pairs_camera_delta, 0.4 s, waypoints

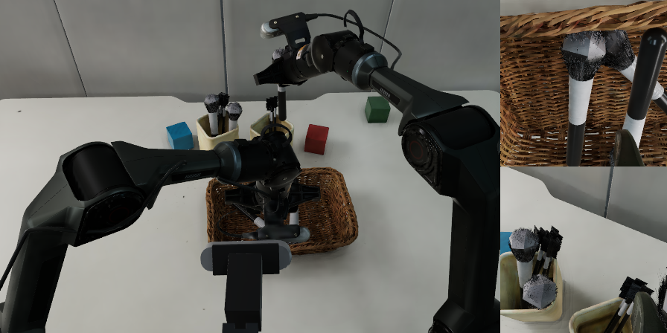R 61 -190 947, -34 -2 94, 89 -33 32, 18. L 40 79 875, 1 40 92, -100 3 0, 40. Camera 834, 0 -66 -75

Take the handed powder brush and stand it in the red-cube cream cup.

R: position x=+5 y=+38 z=+50 rotation rx=+0.6 ry=+0.4 rz=+0.4 grip=-18 | L: position x=+1 y=+7 z=+3 rotation rx=-1.0 ry=-0.1 rz=+1.3 grip=-1
